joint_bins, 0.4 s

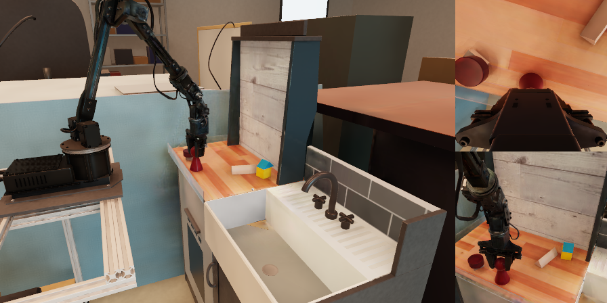R joints 23 20 29 2 39 3, 268 113 57, 0 0 -100, 30 -95 0, 30. Camera 65 -680 362, 33 88 -35, 94 -35 0

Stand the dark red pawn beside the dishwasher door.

128 127 130 129 125 128 195
